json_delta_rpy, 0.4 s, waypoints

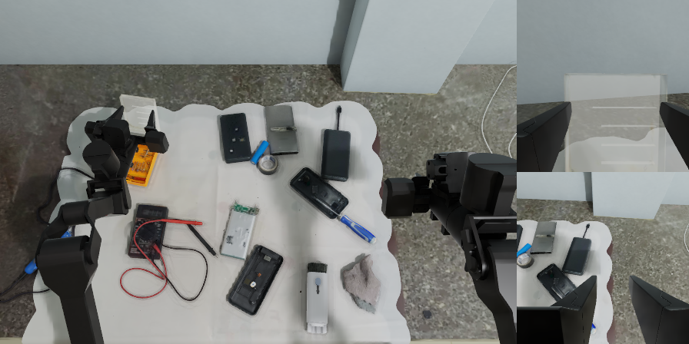R 349 -278 296, 77 0 -64, 2 -100 2, 27. L 620 304 106, 98 -17 -1, -17 -98 0, 73. Camera 44 8 924, 45 0 -89, 0 -100 0

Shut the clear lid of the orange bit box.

{"right": {"position": {"x": 0.2, "y": -0.1, "z": -0.1}, "rotation": {"roll": -0.1, "pitch": 0.0, "yaw": 0.0}}, "left": {"position": {"x": -9.7, "y": 1.2, "z": -0.8}, "rotation": {"roll": -0.8, "pitch": -5.8, "yaw": 0.1}, "grip": 0.89}}
